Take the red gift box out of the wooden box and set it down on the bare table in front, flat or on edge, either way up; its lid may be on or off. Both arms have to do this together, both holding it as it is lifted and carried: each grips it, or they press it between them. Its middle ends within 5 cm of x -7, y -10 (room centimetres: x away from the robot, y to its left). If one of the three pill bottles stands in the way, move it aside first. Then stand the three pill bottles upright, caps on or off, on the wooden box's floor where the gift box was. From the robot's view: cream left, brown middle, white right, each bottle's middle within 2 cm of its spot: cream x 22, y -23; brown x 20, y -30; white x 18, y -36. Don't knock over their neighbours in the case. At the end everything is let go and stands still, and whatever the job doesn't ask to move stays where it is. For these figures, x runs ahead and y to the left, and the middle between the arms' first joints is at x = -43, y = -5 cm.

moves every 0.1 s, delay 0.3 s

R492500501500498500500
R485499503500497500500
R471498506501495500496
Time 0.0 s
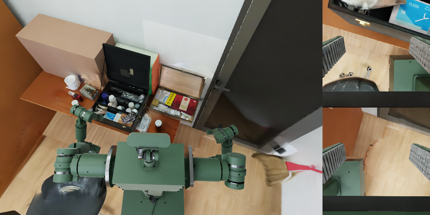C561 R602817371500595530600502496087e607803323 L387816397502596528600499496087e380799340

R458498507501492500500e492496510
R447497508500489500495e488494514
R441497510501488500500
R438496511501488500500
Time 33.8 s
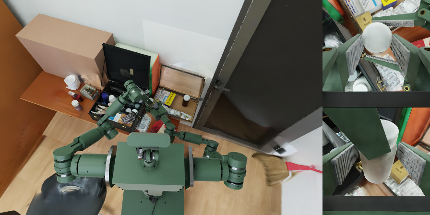C561 R483811433458547577588501548057e588792342 L484803429529593523563500422041e417767367

R500500500500500500493
R500500500500500500485
R500500500500500500493
R500500500500500500493
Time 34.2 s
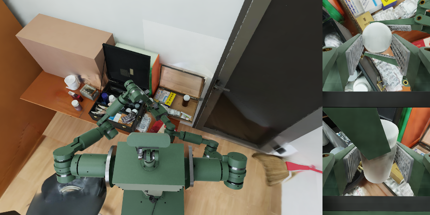C561 R483811433458547577588501548045e588792342 L484803430529593523563500422041e417767367

R500500500500500500493 L500501500500501500525
L500501500500501500525
R507504500 L498497500500500500521
R513508500 L497493499500500500505
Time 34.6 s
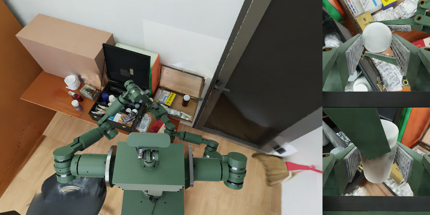C561 R483811433458547577588501548044e589793341 L484804430529593523562500422042e417767367

R528511500 L487491499501498499500
R540512499 L477491499502497499500
R552512498 L463496499504496498500
R560511498 L452499499505494497500
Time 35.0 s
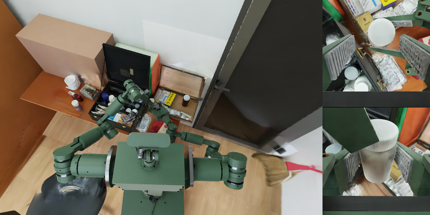C561 R488813433457547577588501548044e594794340 L483801429530593524562500422065e415768367

R564509498 L446504499505493496500
R565507497 L442506501506492496500
R564506498 L440508500506492497505
R564506500e549489469 L441508500506493497505
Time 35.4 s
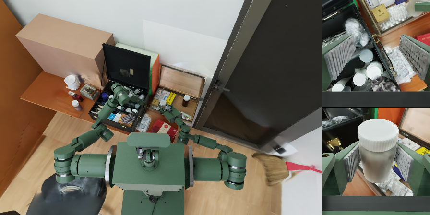C561 R511818431457547577588501548044e614796332 L465799429532589532568502427065e405776364

R565507504e546485470 L440508500506493496505
R564508507 L440507499505492496500
R561508511 L440507499505492497500
R557508515 L441507500506493497500
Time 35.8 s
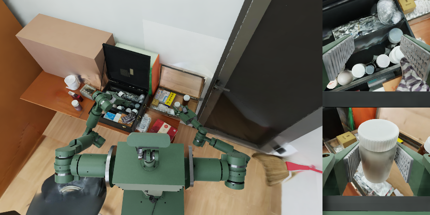C561 R538820430457547577588501548044e636791320 L439801430533584544576504436067e388789355

R542510520 L441508499506492496500
R530511524 L440508499506492496500
R516515523 L440508499505493496506
R507520523 L440508498505492497506
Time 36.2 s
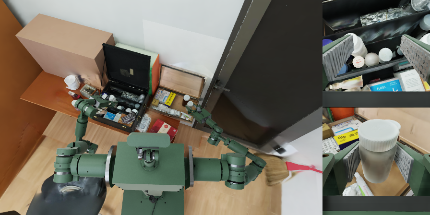C561 R563823435457547577588501548045e651782312 L413804431532577556584504445068e375797341

R504521516 L440507499506492497505
R505520510 L440508499505493497500
R505517506 L440508500504493497500
R504512504 L441508500505494497500
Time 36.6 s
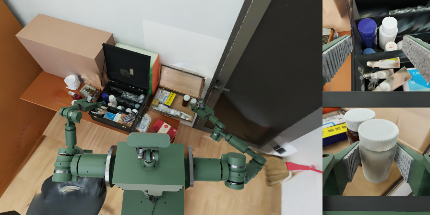C561 R569831445458547577588501548045e651781316 L387806432530569566590504456072e367802326

R502507502 L442509500505494497500
R501504500 L443510501504494497500
L449512501503496498500
L454515500502497499500
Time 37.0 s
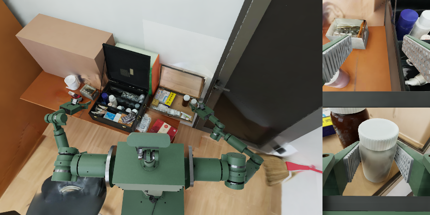C561 R571837447458547577588501548045e648783316 L361809433526562574594502465072e363803317

L465516500
L474516500500499500500
L483512500
L490508500
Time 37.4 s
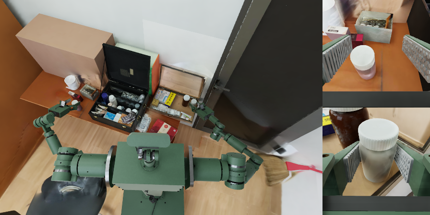C561 R571837447457547577588501548045e648783316 L340815435524557578596500471072e359801314

L495504500
hold
hold
hold
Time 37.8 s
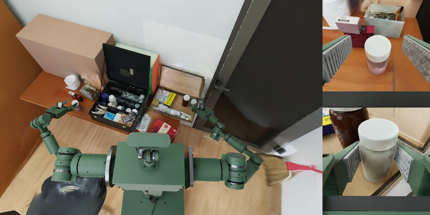C561 R571837447457547577588501548045e648783316 L333819435523557579596500471072e357800314

R500500500500500500516 L501502500
R500500500500500500516 L502504501
R500500500500500500513 L503510503
L503515505
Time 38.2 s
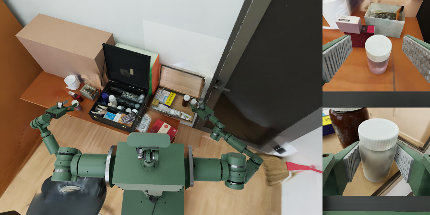C561 R571838447458547577588501548046e648783316 L333820435523557579596500471072e357800314

R502498496 L503515506
R504495492 L502514506
R509490485 L501510504
R512487480 L501506502
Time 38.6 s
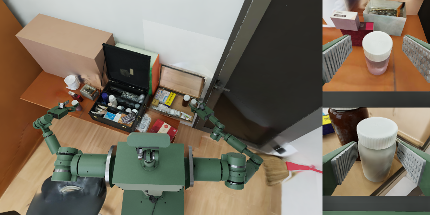C561 R572838447458547577588501548059e649783315 L334824437523557579596500471072e358801314

R516483473 L501502501
R519479468
R519480470
R517482472
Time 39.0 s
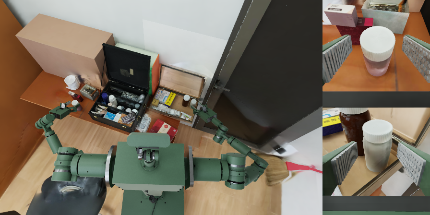C561 R575833439457547577588501548059e654780309 L334828438523557579596500471072e359802315

R512487480
R508492487
R504496494
hold
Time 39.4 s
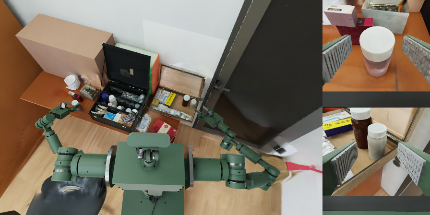C561 R582824427458547577588501548059e662772297 L334828438523557579596500471072e359802315

hold
hold
L500500500500500500493
L500500500500500500493
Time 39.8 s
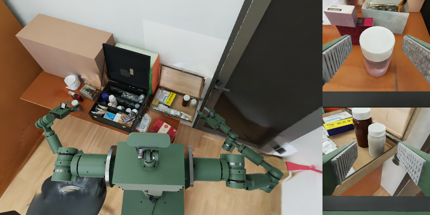C561 R584823424458547577588500548059e663770295 L334828438523557579596500471072e359802315

L500500500500500500485
L500500500500500500485
L500500500500500500485
L500500500500500500485
L500500500500500500485
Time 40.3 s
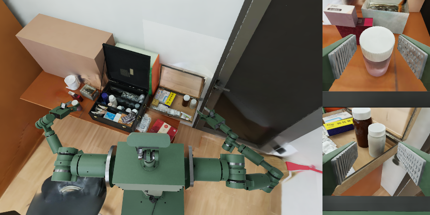C561 R584823424458547577588501548059e663770295 L334828438523557579596500471057e359802315

L500500500500500500485
L500500500500500500485
hold
hold
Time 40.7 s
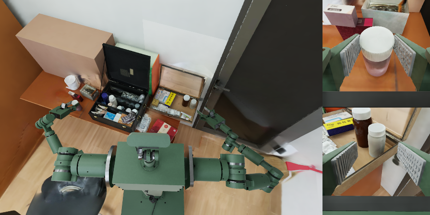C561 R584823424458547577588501548059e663770295 L334828438523557579596500471048e359802315

L500496500
L500492500
L500480500
L499470500
L499457501
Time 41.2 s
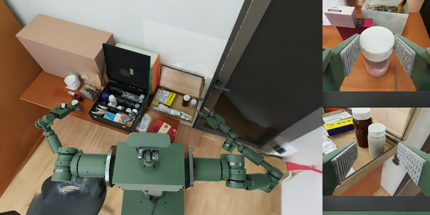C561 R584823424458547577588501548059e663770295 L335827438523557578596500471047e359801315

L499447501
L507449500
L515453499
L529466497
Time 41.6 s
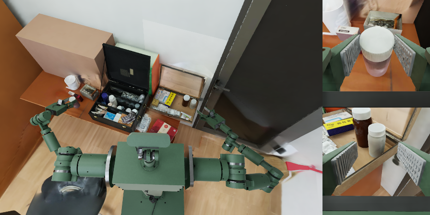C561 R584823424458547577588501548059e663770295 L335812438523558578596500471047e355799319

L541477496
L553488494
L562495493
L556498494
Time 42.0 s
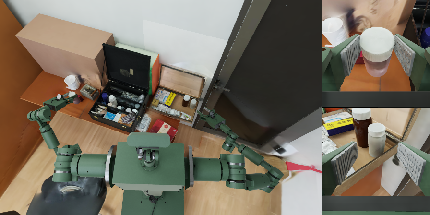C561 R584823424458547577588501548059e663770295 L345794436523558578596500472047e354796323

L549498494
L534498496
L521499498
L510500499
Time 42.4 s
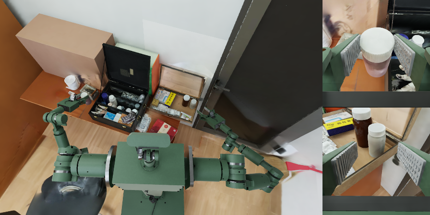C561 R584823424458547577588501548059e663770295 L369791433523557579596500472047e364801323

L502500499
hold
hold
hold
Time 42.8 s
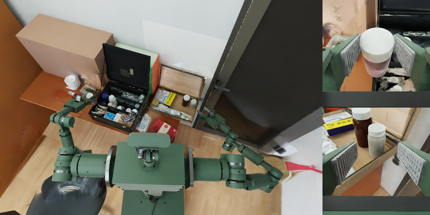C561 R584823424458547577588501548059e663770295 L377791432523557579596500471047e368803324

L508500501
L515500502500501500490
L529500503500503499490
L541500505500504500490
L551500506500505500490
L558500507500505500490
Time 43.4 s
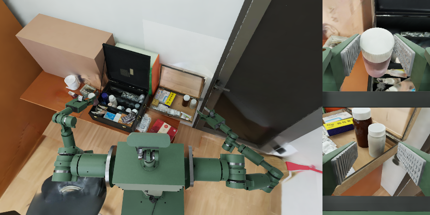C561 R584823424458547577588501548059e663770295 L382791432524557578595500470047e370803324

L560500507500505500490
L561499506500506499490e533501510
L561499506500506500490e533500510
L560500507501505500490
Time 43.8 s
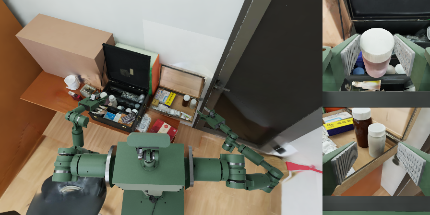C561 R584823424458547577588501548059e663770295 L405791435529558576593500464047e380804328

L560500507501505500490
L561500506500506500490
L560499506500505500490
L559500506500505500490
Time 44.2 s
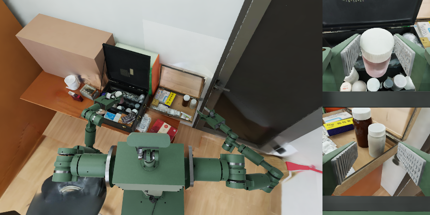C561 R584823424458547577588501548059e663770295 L432792437536557574590500456047e393804332

L560501507500506500490
L560501507500506500490
L559504506500507500490
L559507505500507500490
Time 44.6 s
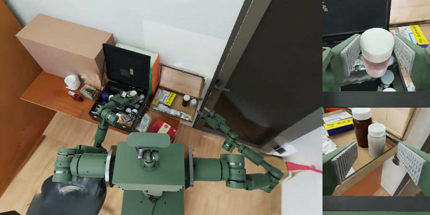C561 R584823424458547577588501548059e663770295 L459792439542557571586500449047e405802336

L558510505500508500490
L558513505500509500490
L557515505500509500490
L557514505500509500490
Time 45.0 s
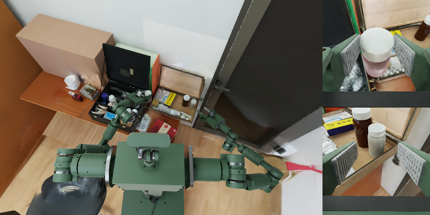C561 R584823424458547577588501548059e663770295 L485795441549557566580500440047e414797339

L557514505500509500490
L558514505500510500490e509479521
L554516506500509500490e507477523
L549517509500507501490
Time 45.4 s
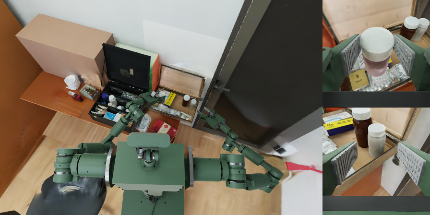C561 R584823424458547577588501548059e663770295 L511801443558557558571500429047e421792343

L540520510500505501490
L532523511501504500490
L520526513e505480515
L509526514e501481515
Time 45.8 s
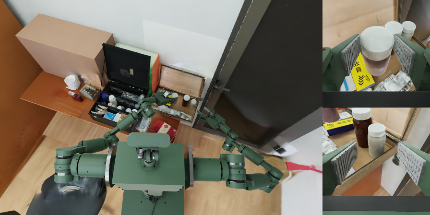C561 R584823424458547577588501548059e663770295 L535809445565557550561500421047e426782351

L501524513
L499520510
L499514508
L499509506
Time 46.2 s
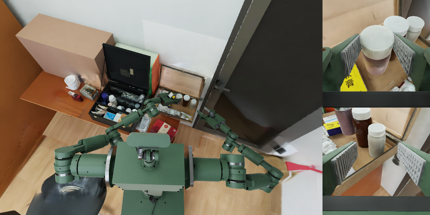C561 R584823424458547577588501548059e663770295 L542821451566557549559500419047e430774356

L499505503e497493507
L499503500e495496506
L499503500
L499502500
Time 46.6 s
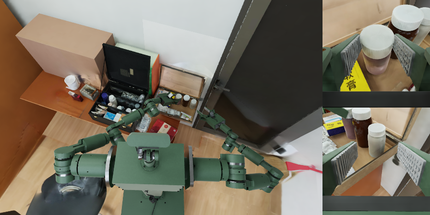C561 R584823424458547577588501548059e663770295 L542826454566557549559500419047e431771357

L499502500
L499502500
L499502500
L499502500
